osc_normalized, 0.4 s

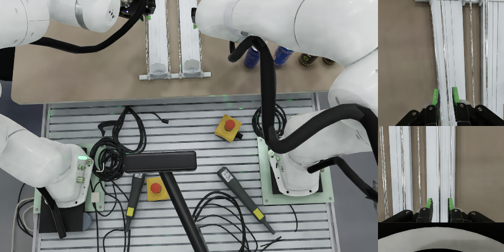R 419 -92 79, 21 40 -89, 0 -91 -41, 23. L 457 93 80, 18 -25 -95, 1 -97 26, 22. Camera -142 -24 992, 23 -2 -97, -5 -100 1

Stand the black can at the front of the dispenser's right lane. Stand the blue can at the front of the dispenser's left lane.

[-0.018, -0.043, 0.261, 0.000, -0.004, -0.001, -0.83, -0.027, -0.012, 0.234, 0.002, 0.000, -0.002, -0.82]
